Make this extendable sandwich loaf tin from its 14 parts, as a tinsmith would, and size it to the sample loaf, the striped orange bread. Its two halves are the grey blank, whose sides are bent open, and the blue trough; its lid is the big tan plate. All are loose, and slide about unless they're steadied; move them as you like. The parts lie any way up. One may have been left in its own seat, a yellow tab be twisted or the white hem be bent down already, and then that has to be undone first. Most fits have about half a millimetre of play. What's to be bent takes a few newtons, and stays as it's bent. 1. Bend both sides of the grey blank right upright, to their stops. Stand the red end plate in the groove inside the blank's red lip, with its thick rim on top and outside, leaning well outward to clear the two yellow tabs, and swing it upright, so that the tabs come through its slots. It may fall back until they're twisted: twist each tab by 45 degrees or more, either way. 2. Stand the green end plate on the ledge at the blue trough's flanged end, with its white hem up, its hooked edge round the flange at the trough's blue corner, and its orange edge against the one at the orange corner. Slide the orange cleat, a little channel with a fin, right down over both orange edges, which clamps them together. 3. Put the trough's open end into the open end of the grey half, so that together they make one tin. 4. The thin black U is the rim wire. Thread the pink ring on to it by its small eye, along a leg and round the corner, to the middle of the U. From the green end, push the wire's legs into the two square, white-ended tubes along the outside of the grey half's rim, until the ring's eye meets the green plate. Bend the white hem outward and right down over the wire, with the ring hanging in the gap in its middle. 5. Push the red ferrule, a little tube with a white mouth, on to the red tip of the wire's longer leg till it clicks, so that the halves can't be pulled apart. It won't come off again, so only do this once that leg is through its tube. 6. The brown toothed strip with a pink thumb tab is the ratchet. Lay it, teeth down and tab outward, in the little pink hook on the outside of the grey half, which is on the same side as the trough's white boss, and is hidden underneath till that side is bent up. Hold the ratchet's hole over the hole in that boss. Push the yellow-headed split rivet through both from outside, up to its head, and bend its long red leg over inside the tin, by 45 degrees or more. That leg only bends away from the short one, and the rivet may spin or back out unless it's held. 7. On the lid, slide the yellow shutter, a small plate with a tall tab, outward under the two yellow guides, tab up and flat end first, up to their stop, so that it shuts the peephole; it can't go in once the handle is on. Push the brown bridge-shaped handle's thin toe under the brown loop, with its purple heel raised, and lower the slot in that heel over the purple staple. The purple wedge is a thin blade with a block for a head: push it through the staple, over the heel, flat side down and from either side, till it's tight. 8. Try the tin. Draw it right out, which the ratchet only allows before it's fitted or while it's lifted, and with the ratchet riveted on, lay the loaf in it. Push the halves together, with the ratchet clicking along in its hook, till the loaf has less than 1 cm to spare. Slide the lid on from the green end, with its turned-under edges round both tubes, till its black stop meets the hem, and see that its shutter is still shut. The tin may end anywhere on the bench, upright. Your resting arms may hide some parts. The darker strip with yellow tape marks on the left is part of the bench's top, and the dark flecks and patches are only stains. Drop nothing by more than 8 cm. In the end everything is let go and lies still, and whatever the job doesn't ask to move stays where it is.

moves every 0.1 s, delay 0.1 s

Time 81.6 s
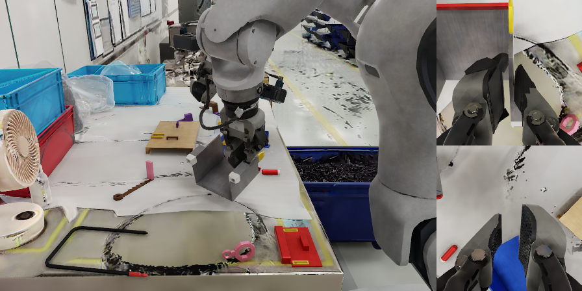C522 R490558457457585471438495578015e550490544 L515577414511594533582511444003e563464375

L511495517514489493498
L512496517514489493498
L511496517514489493498
L512497517514489493498
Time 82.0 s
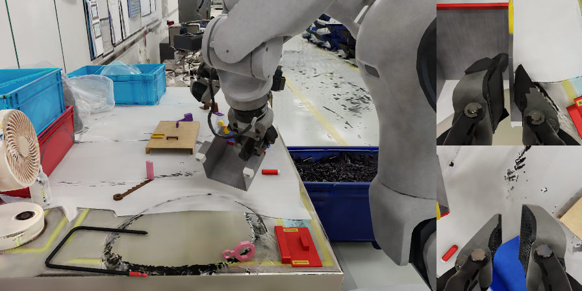C522 R490558456457585470438496578015e550490544 L520575421513584552591511460003e563466369

L511498518514489493498
L512501517514489492498
L512504517514489493498
L511507516513490493498
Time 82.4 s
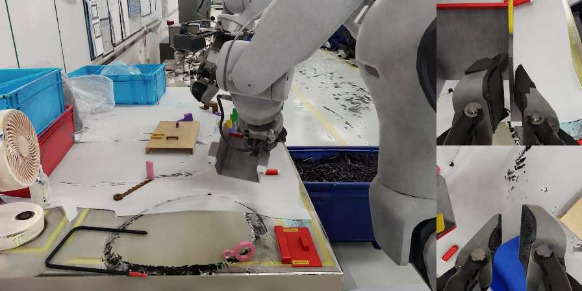C522 R490558456457585470438496578015e550490544 L524576428511571569597507477003e562470364

L510508514511491494498
L507507510508493495498
L506508506505496497498
L502507504504498498498
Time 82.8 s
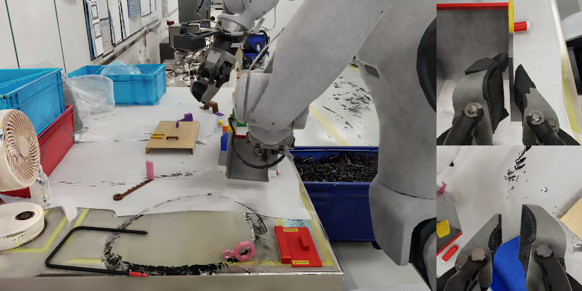C522 R490558456457585470438496578015e550490544 L528579432509563577599503487003e560474360

L502506504503498498498
L501505503502498499498
L501504503502499500498
L501504503502499499498
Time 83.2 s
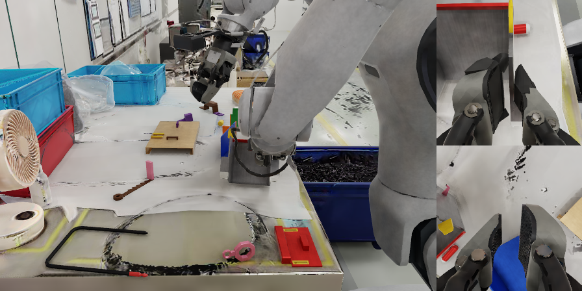C522 R490558456457585470438496578015e550490544 L529582433508561579599501489003e558477359

L501504503503499499498
L500503502e499507493
L499501501
hold
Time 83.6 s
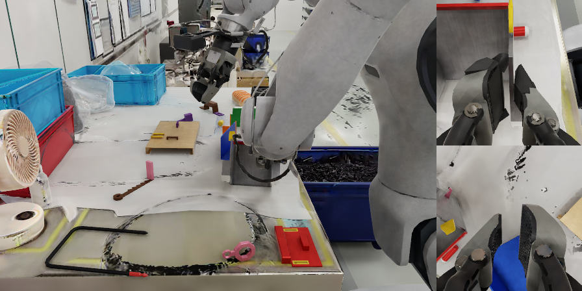C522 R490558456457585470438496578015e550490544 L529583434508558581599501490003e557479358

hold
hold
R502482499500492503500
R505464498499485505500
R504453498499483507500
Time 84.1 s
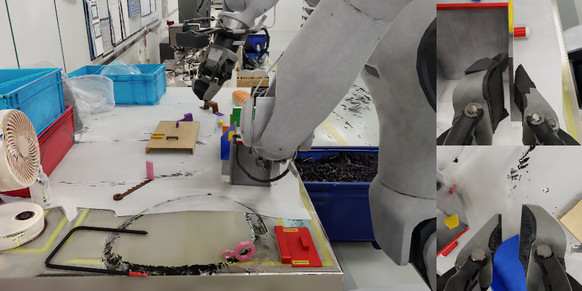C522 R492552455459584465429494570015e552489546 L529583434508558581599501490003e557479358

R503455499499483507500
R503462498499483507500e508501513
R503468499498483507500e505505512
R505479498498482506500
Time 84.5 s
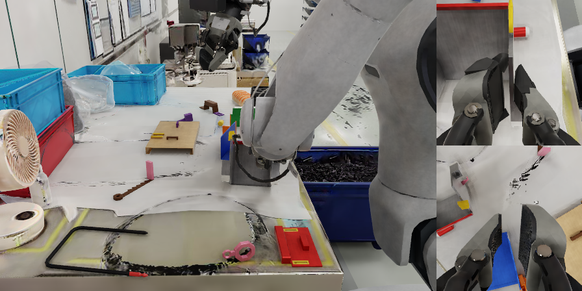C522 R494537454462580454414487550015e556488550 L529583434508558581599501490003e557479358

R504486499499483506500
R504492499499483506500
R504496498498483507500
R504500499498483506500
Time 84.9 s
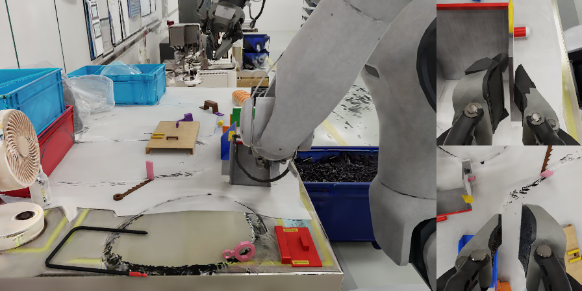C522 R496533453468576444406479526015e557490553 L529583434508558581599501490003e557479358

R506501498499483505500
R505502498499483506500
R505503498499483506500e495516505
R505506499499483505500e494518504
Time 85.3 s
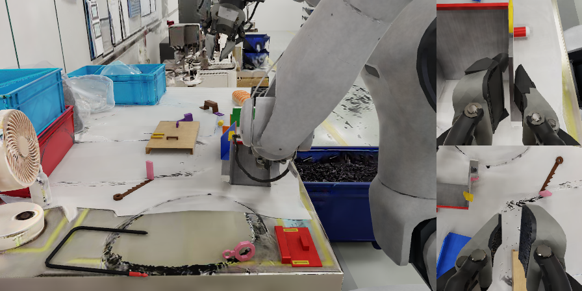C522 R499534452477573436404471501015e557494555 L529583434508558581599501490003e557479358

R506508498498482505500
R505510498499483506500
R505511498499483506500
R506514498499482505500
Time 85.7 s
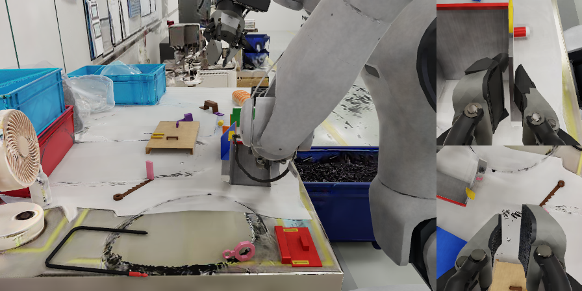C522 R502537451488571430411462477015e555500556 L529583434508558581599501490003e557479358

R506518498499483505500
R506527498499483505500
R507533498499482505500
R506538498499484503500
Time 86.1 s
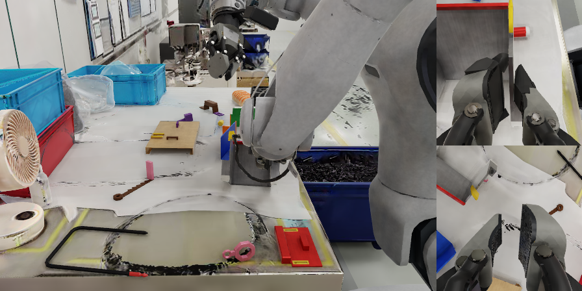C522 R504546450500569427424453455015e552507556 L529583434508558581599501490003e557479358

R506538500501487503500
R505535499501489502500
R504521499500494501500
R503518499500495501500e498496496
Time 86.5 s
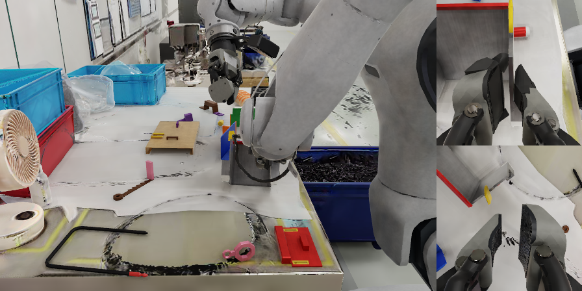C522 R506558450508569428433451445015e550510554 L529583434508558581599501490003e557479358

R503517499500494502500e498492495
R502519502502495501500
R501514500501496501500
R501512499500496501500
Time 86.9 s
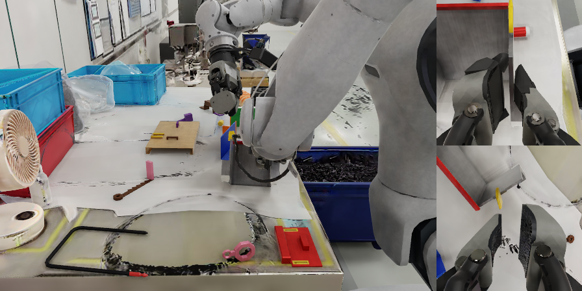C522 R506564450512569429438449440015e549509553 L529583434508558581599501490003e557479358

R502511500500497501500e498488493
R501509500501498500500e499482492
R500508502502498501500
R500506500501498501500
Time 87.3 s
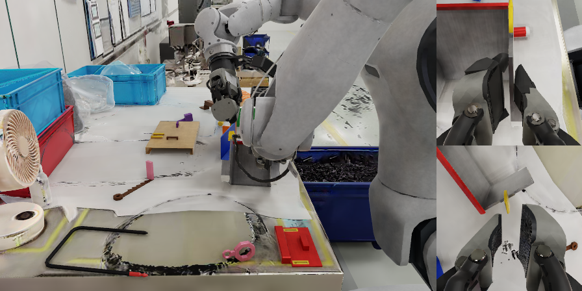C522 R507567449514569429441448438015e548507551 L529583434508558581599501490003e557479358

R501507500501498501500
R501507500500498501500e499488492
R501505500e499487493
R499503503
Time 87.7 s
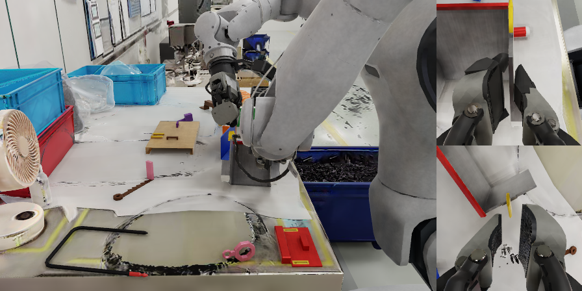C522 R507569449515569429443448437015e548505550 L529583434508558581599501490003e557479358

hold
hold
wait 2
R500504497501496502500
R501506494501493504500
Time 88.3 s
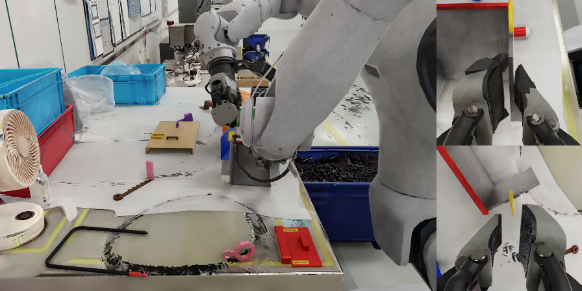C522 R507570449515570430445447435015e548504549 L529583434508558581599501490003e557479358

R502507493501493505500
R503507494500494504500
R502506495500495503500e497492490
R501505498501497501500e498490491
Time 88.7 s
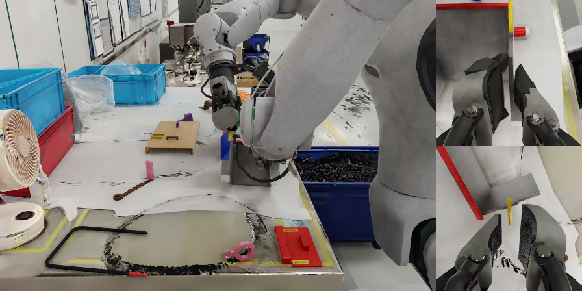C522 R508572446517571431454444431015e546503546 L529583434508558581599501490003e557479358

R501504498
R501504497500498501500
R501505496
R501504498500499501486
